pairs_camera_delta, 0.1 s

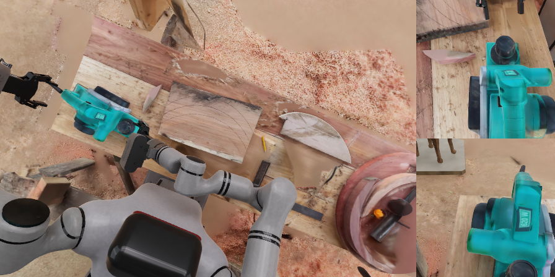R -247 -14 778, -64 -30 70, 35 -93 -7, 63. L -470 -131 679, 29 8 95, -51 85 8, 63. Camera 920, 0 9 -100

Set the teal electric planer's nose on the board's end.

R: position x=-7 y=+1 z=+1 rotation rx=+0.4 ry=-0.4 rz=-1.0 grip=+1 | L: position x=+0 y=+0 z=+0 rotation rx=-0.1 ry=+0.0 rz=-0.1 grip=+1
